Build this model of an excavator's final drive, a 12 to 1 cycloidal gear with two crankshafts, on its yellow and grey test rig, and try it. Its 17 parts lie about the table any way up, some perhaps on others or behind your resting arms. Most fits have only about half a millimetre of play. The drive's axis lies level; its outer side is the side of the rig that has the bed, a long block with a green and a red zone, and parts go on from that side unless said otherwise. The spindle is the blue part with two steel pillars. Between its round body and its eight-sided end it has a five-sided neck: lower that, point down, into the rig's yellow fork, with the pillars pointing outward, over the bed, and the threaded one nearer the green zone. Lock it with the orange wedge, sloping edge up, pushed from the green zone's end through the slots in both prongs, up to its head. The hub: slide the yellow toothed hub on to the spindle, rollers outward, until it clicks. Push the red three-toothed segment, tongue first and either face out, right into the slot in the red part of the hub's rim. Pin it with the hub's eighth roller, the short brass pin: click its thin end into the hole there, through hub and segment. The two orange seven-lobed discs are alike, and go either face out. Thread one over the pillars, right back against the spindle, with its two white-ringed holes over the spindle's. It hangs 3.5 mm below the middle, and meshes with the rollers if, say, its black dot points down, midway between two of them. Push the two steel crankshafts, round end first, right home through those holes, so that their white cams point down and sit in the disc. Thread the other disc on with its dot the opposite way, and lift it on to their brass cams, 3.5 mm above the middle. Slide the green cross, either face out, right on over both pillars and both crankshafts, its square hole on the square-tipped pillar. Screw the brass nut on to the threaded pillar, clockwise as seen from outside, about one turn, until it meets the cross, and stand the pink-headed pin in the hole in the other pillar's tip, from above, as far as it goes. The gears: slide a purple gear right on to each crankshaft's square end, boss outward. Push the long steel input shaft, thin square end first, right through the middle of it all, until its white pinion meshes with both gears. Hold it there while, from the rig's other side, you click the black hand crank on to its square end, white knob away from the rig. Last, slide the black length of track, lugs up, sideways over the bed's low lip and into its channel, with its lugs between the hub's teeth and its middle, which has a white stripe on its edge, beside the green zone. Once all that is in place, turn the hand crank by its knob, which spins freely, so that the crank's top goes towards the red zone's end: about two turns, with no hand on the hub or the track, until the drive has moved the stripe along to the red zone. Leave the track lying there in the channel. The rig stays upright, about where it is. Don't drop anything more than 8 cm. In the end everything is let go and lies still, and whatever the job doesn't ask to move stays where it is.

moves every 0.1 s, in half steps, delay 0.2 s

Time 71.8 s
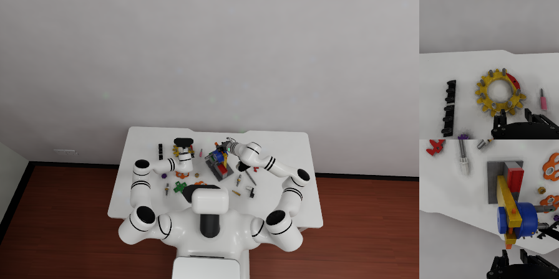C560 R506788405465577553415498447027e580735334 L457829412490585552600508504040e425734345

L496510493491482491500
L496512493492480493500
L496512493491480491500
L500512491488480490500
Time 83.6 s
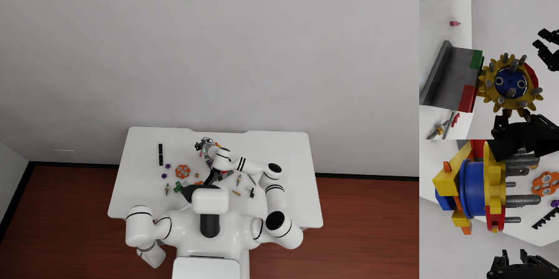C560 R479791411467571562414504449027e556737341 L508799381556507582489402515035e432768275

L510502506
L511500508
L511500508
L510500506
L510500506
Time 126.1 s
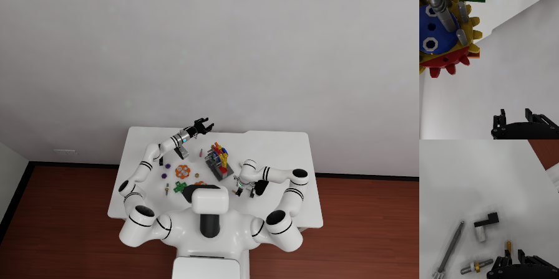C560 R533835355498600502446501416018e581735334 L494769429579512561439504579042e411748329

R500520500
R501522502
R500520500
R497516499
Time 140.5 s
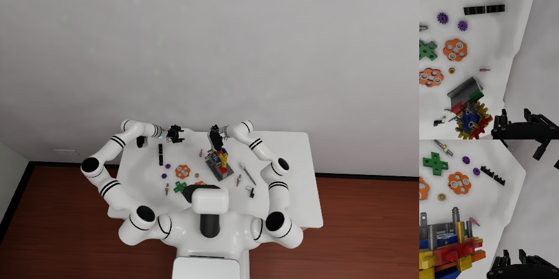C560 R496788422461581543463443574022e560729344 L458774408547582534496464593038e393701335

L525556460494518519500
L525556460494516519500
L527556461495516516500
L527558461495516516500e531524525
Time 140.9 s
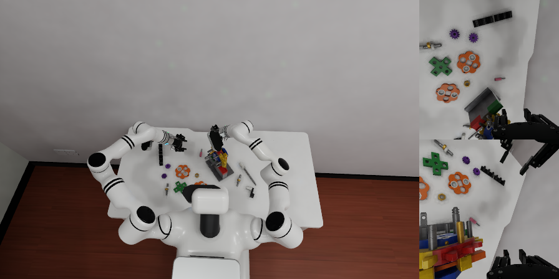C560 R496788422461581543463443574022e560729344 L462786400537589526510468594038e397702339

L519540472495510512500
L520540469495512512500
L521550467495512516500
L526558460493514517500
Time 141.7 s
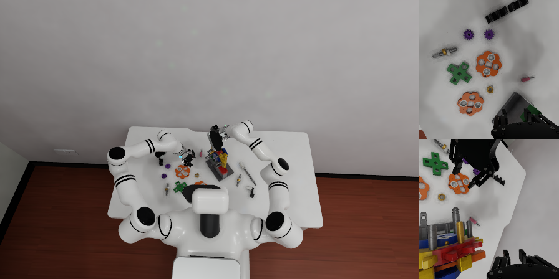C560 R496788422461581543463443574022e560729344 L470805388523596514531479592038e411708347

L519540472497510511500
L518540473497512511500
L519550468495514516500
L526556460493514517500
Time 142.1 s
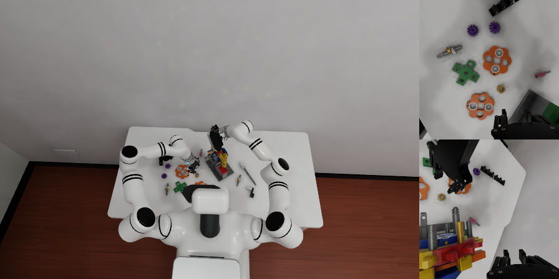C560 R496788422461581543463443574022e560729344 L474814382515598510540485591038e419712350

L519540472495510512500
L515534477496510509500
L511532478497508511500
L513530478497508508500
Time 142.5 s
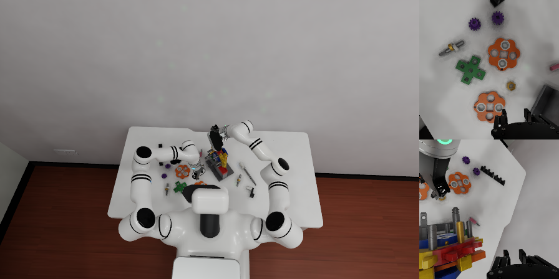C560 R496788422461581543463443574022e560729344 L478824376506600505549493587038e430717352

L511524483499506507500
L507518487499506507500
L506514490498504505500
L503512492497504504500e513516495
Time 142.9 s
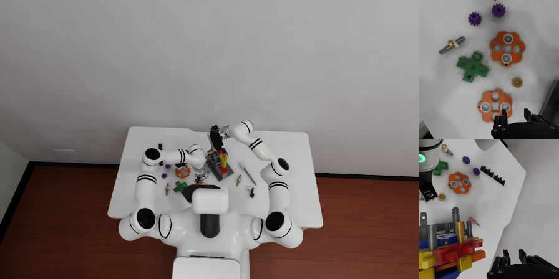C560 R496788422461581543463443574022e560729344 L481829372501600503553497585038e436721351

L504512491
L504514491499502503500
L503512489498502505500
L501508493
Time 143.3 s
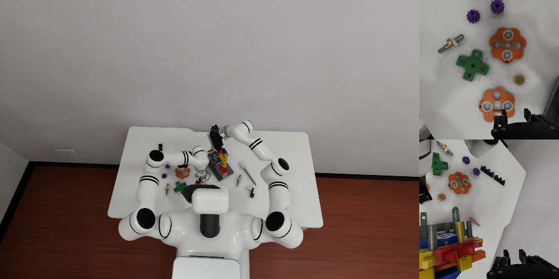C560 R496788422461581543463443574022e560729344 L482832370499600502555499584038e440723351

L503504496
hold
hold
hold
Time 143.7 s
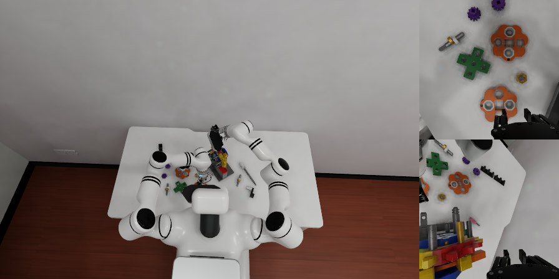C560 R496788422461581543463443574022e560729344 L482833370497600502555500583038e442724350

hold
L498516501
L498532501
L498526496
L498522496
L498522501
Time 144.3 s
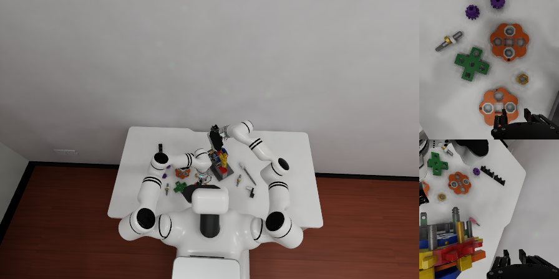C560 R496788422461581543463443574022e560729344 L482837370497600502556500583038e443727349

L499524498
L499514498
L499512498
L498514501
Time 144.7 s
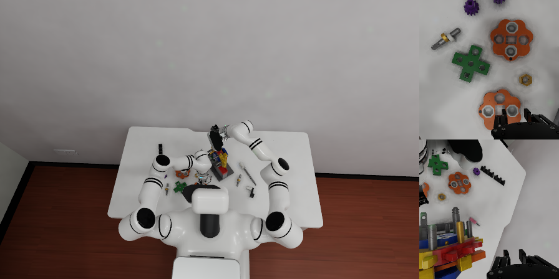C560 R496788422461581543463443574022e560729344 L481840370497600502555500583038e444729348

L499512498
L499512498
L500516500
L500512500
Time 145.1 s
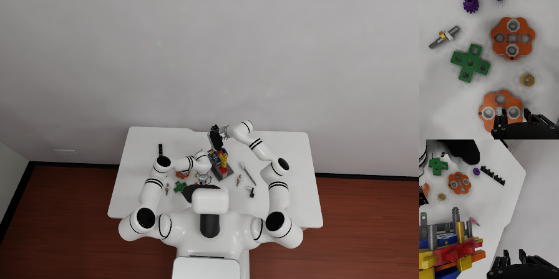C560 R496788422461581543463443574022e560729344 L481842370497600502555500583038e445730348

L499506498500500500494
L499502498500500500494
L499502498500500500465
L500502500500500500468
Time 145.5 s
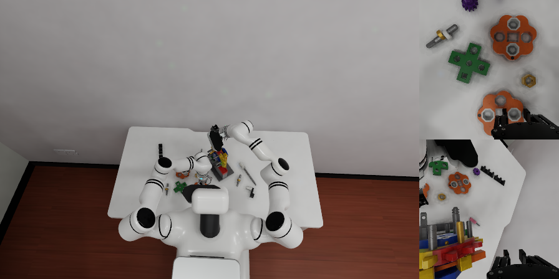C560 R496788422461581543463443574022e560729344 L481844370496600502556500583033e445732347

L500502500500500500470
L500500500500500500470
L500500500500500500470
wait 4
L500490500
L500478500
L499458503
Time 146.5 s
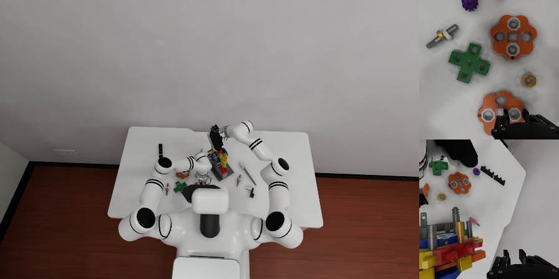C560 R496788422461581543463443574022e560729344 L481844369496600502556501583031e445730348

L500444504
L501462506
L501486506
hold
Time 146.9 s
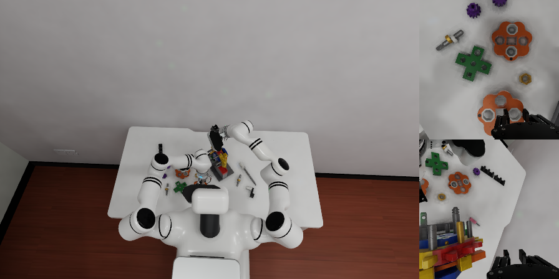C560 R496788422461581543463443574022e560729344 L481836370496600502556501583031e442726350

hold
L501484506511504486490
L504472512520508474490
L490470516524510472490
L495470516524510472490
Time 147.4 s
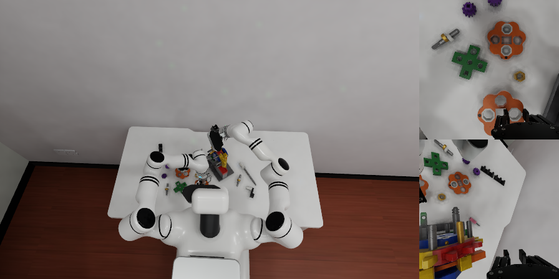C560 R496788422461581543463443574022e560729344 L483833370506599509557489581031e434723350

L494470514524510472490
L496470513523510470490
L495470512523508470490
L495470512524508472490
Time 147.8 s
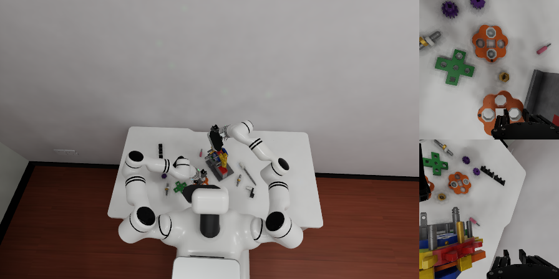C560 R496788422461581543463443574022e560729344 L483826374528593525558463572030e415722346

L497470511526508471490
L497470511526506471490
L496472509524506472490
L496470509524506472490
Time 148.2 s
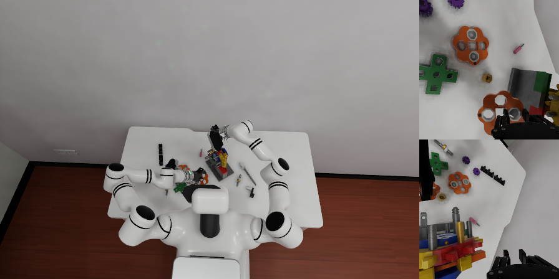C560 R496788422461581543463443574022e560729344 L483819376548578539552439560031e398728334

L496470509524506472490
L496472509524504472490
L497472508526504471490
L499472507526504471490
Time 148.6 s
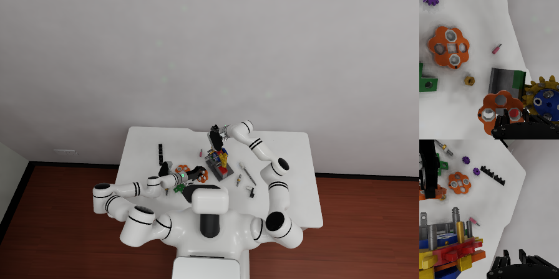C560 R496788422461581543463443574022e560729344 L483812379565558549540419544031e389737316

L499472507524504472490
L501470506526504471490
L502468508526504471490
L504468507526504471490
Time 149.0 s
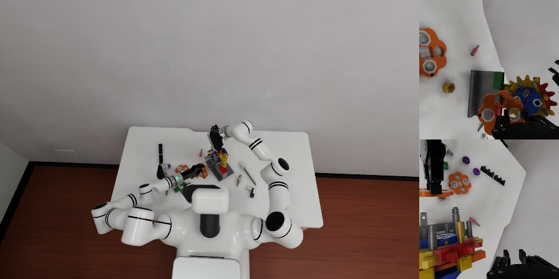C560 R496788422461581543463443574022e560729344 L483805382576534555524406524030e391747303

L505468509527504473490
L505468506526504471490
L511478508515502481490
L515486508506502490490
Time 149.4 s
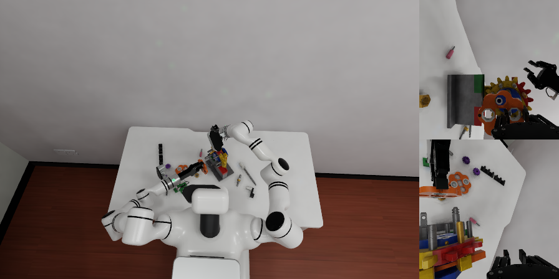C560 R496788422461581543463443574022e560729344 L483799383582508557506400505030e399755300

L515490508506502495490
L513492509504500495490
L513492507503500496490
L507496505
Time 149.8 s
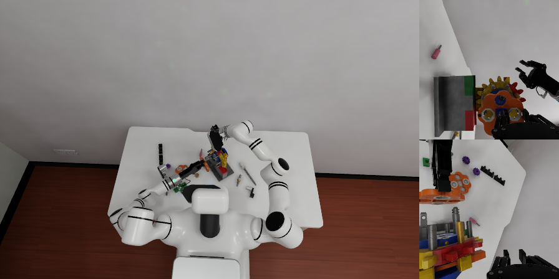C560 R496788422461581543463443574022e560729344 L486797385583501556501400501030e404758302

L504498503
hold
hold
hold
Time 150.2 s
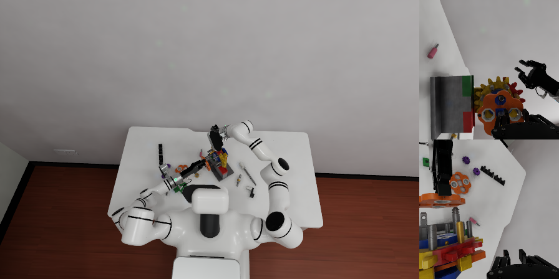C560 R496788422461581543463443574022e560729344 L487797386583500556500400500030e405759303

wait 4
L505498504
L510498506
L516500510
L519500511
L515500508
L513502507
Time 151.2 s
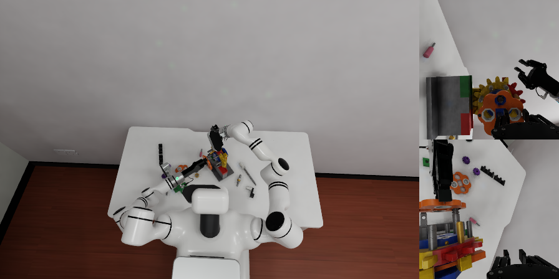C560 R496788422461581543463443574022e560729344 L489796387583500556500400500030e406759304

L511502508
L511502508
L511502508
L511504508
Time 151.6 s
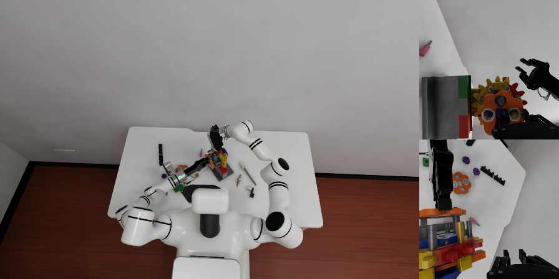C560 R496788422461581543463443574022e560729344 L492797388583500556500400500030e408760306

L507502505
hold
hold
hold
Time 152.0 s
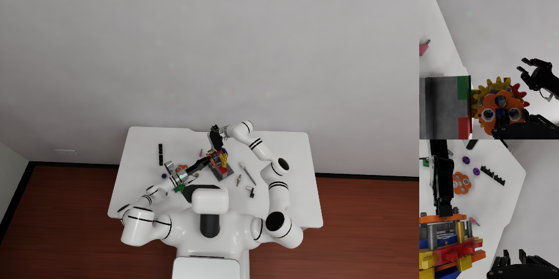C560 R496788422461581543463443574022e560729344 L493797390583500556500400500030e409760307

L504500503
L506500504
L509500504
L507502505
L506502504
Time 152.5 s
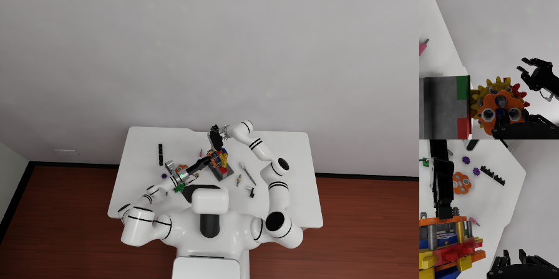C560 R496788422461581543463443574022e560729344 L494797390583500556500400500030e410760307

L505500502
hold
hold
hold
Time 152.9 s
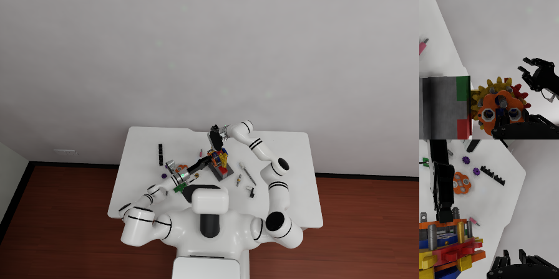C560 R496788422461581543463443574022e560729344 L495797391583500556500400500030e411760308

L506500504
L510500506
L510500506
L510500506
L513500507
L510500506
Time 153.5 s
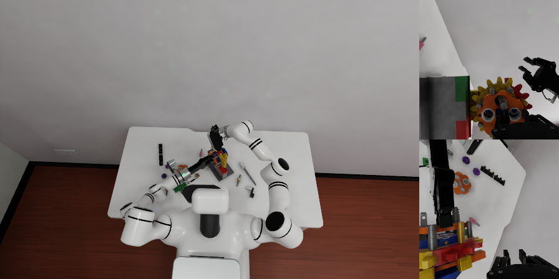C560 R496788422461581543463443574022e560729344 L497797392583500556500400500030e412761309

L507500505
L505500506
L504500503
hold
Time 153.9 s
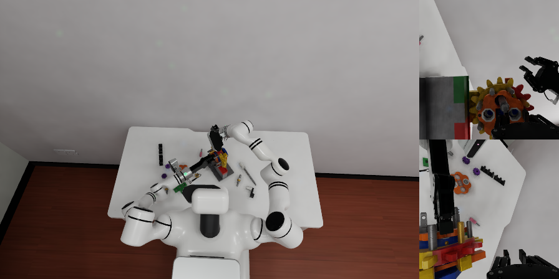C560 R496788422461581543463443574022e560729344 L498797393583500556500400500030e413761310

hold
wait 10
L503498501501502502514
L503498501501502502513
L503498501500500500511
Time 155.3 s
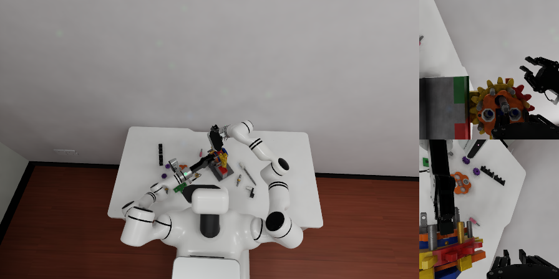C560 R496788422461581543463443574022e560729344 L498797393583500556501400500031e413761310

L497504499
L499504498
hold
hold
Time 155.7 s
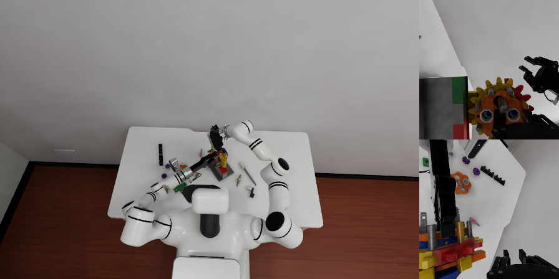C560 R496788422461581543463443574022e560729344 L499797393583500556500400500042e413761310

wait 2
L499502498
L497500499
L494500496
L490500494
L489500492
L490498494
L494498496
